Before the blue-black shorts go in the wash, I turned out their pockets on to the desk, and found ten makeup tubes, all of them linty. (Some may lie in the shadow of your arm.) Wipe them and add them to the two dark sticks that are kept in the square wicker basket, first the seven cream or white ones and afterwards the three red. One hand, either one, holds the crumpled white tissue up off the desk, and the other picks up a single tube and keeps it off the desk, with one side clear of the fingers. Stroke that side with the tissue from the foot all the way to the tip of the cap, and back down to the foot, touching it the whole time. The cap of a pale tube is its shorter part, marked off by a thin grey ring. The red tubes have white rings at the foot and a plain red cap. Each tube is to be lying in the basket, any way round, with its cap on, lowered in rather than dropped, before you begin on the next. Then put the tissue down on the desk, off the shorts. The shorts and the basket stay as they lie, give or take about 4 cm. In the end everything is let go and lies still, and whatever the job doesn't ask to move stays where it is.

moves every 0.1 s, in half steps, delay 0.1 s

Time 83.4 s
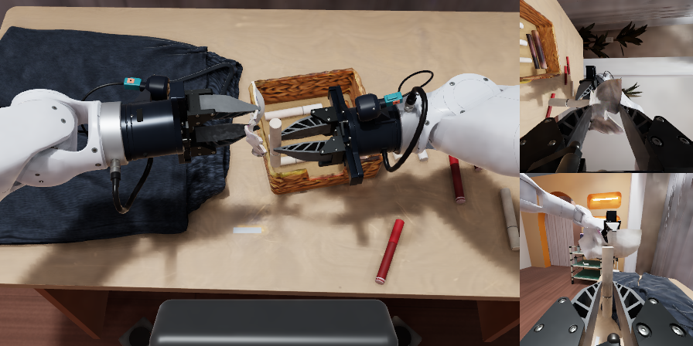C562 R504662345401501487487499599014e593611301 L501649345599509513509400501038e393607285

hold
hold
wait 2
L501510498
L499520497
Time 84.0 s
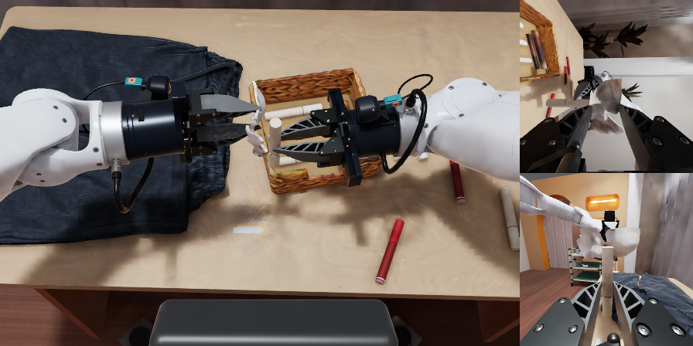C562 R504663345401500488488500599014e594613300 L501649345599509513509400501038e394607285

L497542498
L497558498
L497574498
L498578496
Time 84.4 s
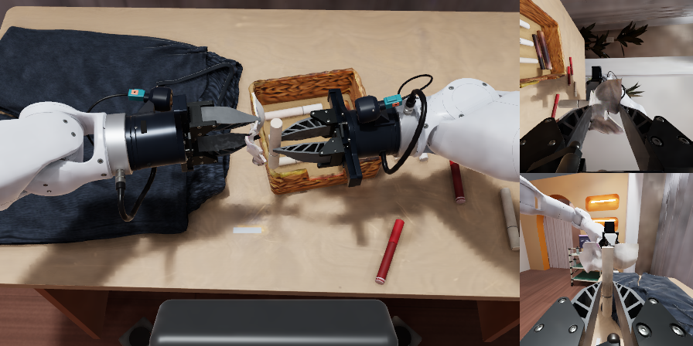C562 R504663345401500488488500599014e594613300 L501656346599508513508400500038e395610287

L499552497
L499550497
L501562498
L501570496499502497490
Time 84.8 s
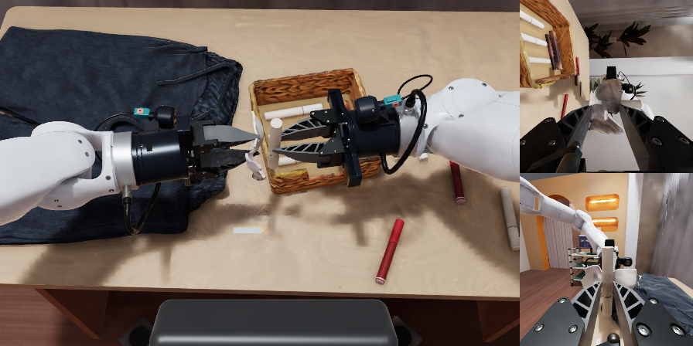C562 R504663345401500488488500599014e594613300 L500665346599508513508400500038e398614290

L502562494500502493490
R497494501 L502552494499500487490
R497494501 L503542492499500480490
R497494501 L502520494501502479490e525548502
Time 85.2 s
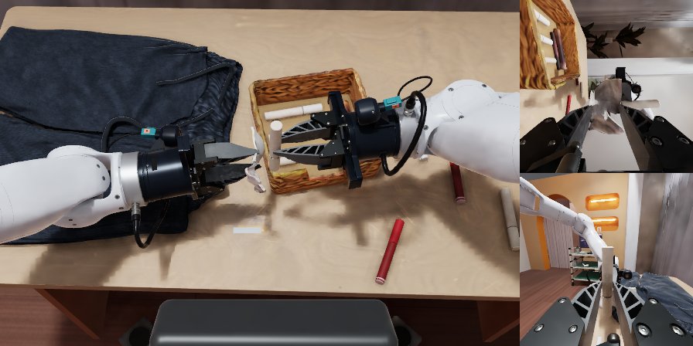C562 R504664345401501488488501599014e594613300 L500676346599497513497400499038e404623293

R499494502 L502500497502502482490
R499496502 L498470499499500490490
L498452496
L498426499
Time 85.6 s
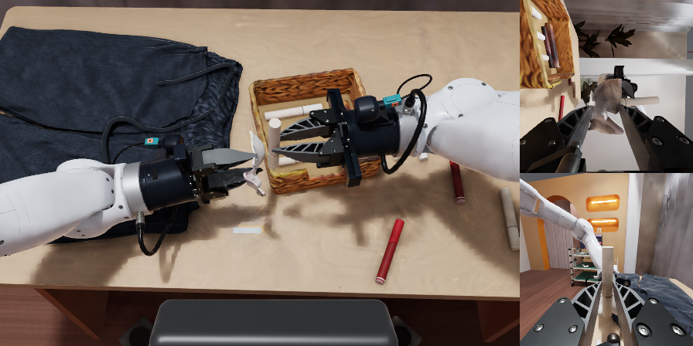C562 R504662345401500488488500599014e594613300 L500675345599489513489401499038e406627293

R501506498 L499414502
R502508497 L499408502
R502508497 L499412502
R502508497 L502422501502500504490
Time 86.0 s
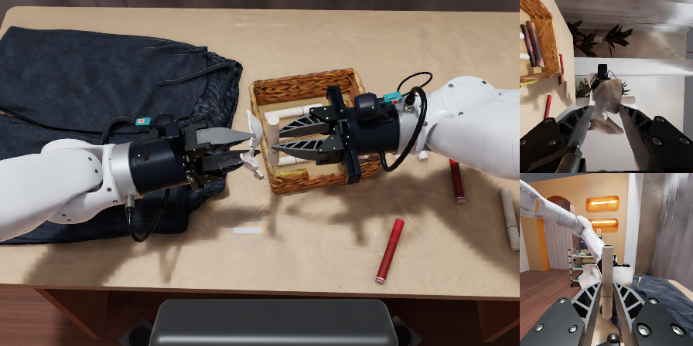C562 R504661345401499488488499599014e594613300 L500661345599489513489401500038e399619290

R502508497 L503432502501500513490
R502506497 L504450501500500519490
R502506497 L504462501500500522490
R502506497 L504476498500502519490e485480483
